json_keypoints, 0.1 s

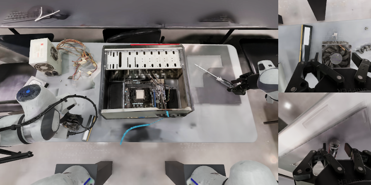R 484 -511 29, 20 31 -93, -83 56 1, 55. L 270 357 31, -14 1 -99, 8 100 0, 88. Camera 169 20 797, 33 -1 -94, 1 -100 1
{"right": {"points": [460.6, -547.7, 140.9, 515.5, -531.8, 28.8, 453.2, -489.5, 29.6]}, "left": {"points": [286.6, 355.6, 149.9, 274.5, 410.8, 31.0, 266.0, 302.8, 31.1]}}

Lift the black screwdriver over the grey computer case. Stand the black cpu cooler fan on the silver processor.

{"right": {"points": [463.5, -547.1, 141.5, 520.0, -532.4, 30.2, 459.1, -488.6, 30.3]}, "left": {"points": [289.4, 355.0, 147.6, 276.7, 409.7, 28.5, 268.1, 301.7, 29.1]}}
